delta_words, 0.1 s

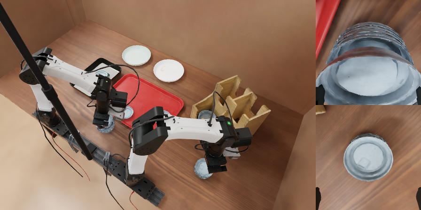R 203 835 325, -1 100 0, 14 0 -99, 95. L -268 889 553, -21 98 1, -5 0 -100, 87. Camera 965, 0 81 58, 100 0 0

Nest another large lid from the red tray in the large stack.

R left 20 down 1 away 17 ccw 5 open 1 L left 1 down 11 away 1 tipleft 3 close 4
